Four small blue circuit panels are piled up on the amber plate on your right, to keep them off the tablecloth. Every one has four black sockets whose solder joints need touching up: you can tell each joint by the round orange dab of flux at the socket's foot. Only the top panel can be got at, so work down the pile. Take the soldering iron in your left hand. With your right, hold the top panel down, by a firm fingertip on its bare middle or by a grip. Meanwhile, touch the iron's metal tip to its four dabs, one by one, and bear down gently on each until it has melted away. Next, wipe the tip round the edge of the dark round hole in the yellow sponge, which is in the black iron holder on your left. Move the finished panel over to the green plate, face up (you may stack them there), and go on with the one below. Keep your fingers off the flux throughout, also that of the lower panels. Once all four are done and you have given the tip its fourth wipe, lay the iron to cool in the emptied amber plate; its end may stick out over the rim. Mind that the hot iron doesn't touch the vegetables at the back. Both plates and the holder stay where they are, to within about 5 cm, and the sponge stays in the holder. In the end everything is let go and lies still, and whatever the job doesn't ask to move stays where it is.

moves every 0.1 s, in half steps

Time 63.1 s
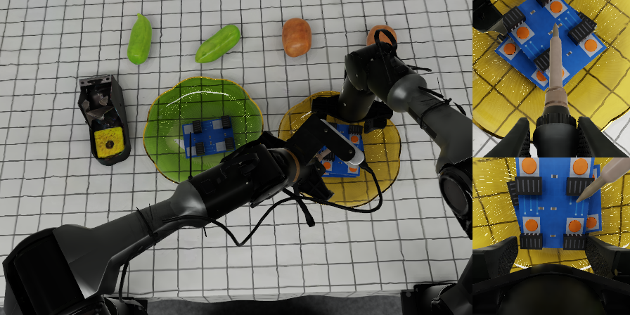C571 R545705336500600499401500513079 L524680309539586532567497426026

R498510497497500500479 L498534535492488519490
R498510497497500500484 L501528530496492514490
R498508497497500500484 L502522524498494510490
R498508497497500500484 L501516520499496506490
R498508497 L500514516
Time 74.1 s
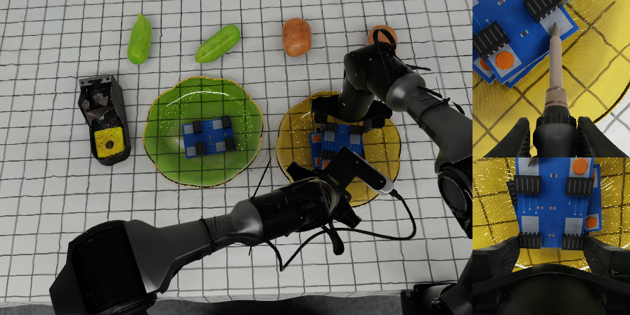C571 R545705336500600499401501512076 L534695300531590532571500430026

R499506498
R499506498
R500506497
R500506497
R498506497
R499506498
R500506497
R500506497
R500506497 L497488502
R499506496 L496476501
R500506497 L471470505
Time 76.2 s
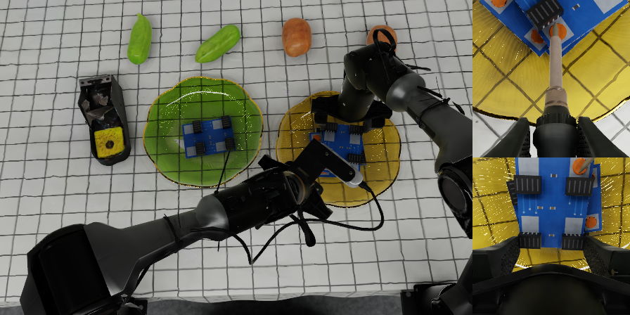C571 R545705336500600499401501512076 L522693303530590532571501430026

R500506497 L498506497
R500506497 L498506497
R499506496 L498506497
R500506497 L498504497
R500506497 L496504498
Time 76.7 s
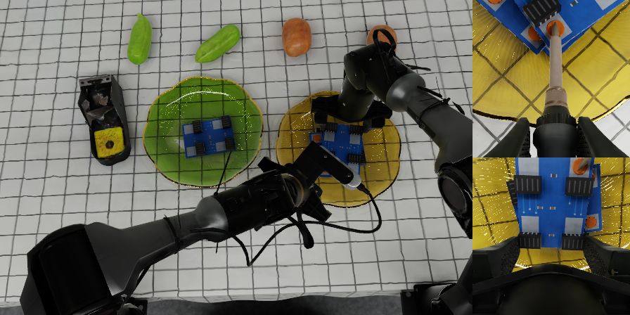C571 R545705336500600499401501512076 L522694303531590532571501430026

R500506497 L496506498
R499506496 L496504498
R500506497 L496502498
R500506497 L496502498
R500506497 L496500498
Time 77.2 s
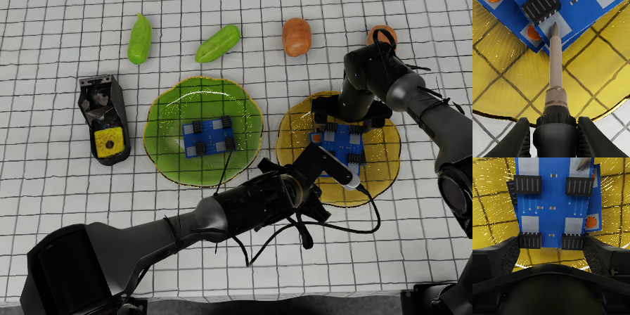C571 R545705336500600499401501512076 L522695302531590532571500430026

R500506497 L496500498
R500506497
R500506497
R500506497
R500506497
R499506496
R500506497
R500506497
R500506497
R499506496 L496480495
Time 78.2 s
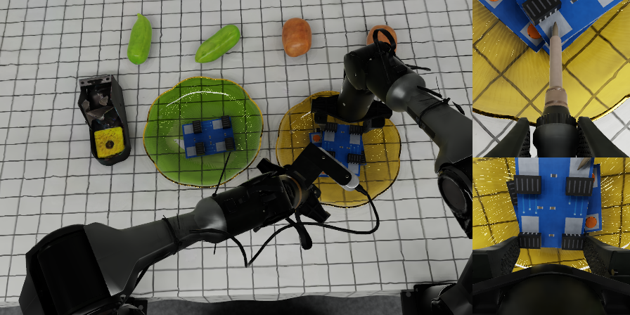C571 R545705336500600499401501512076 L522695302531590532571500430026

R500506497 L491460492
R500506497 L471432490498496501490
R500506497 L458412493499492498490
R500506497 L442426501499488498490
R500506497 L429450511498482497490
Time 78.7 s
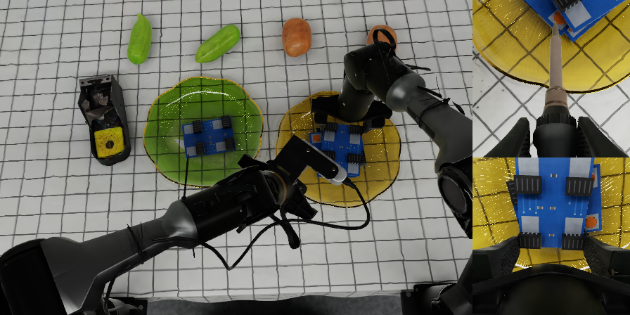C571 R545705336500600499401501512076 L513683301528590533575501434026

R500506497 L426474516497482500490
R500506497 L420490515496480501490
R500506497 L418494517496480501490
R500506497 L420496515496480501490
R500506497 L418496517496480501490
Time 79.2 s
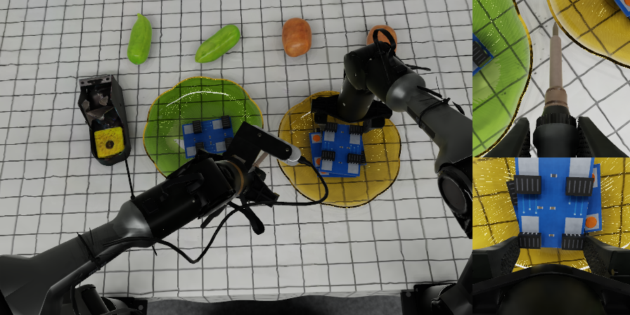C571 R545705336500600499401501512076 L496681305522591535584500446026

R500506497 L418496517496480501490
R500506497 L420496518496480501490
R500506497 L421496517494480499490
R500506497 L418496517494480499490
R500506497 L420496515496482501490
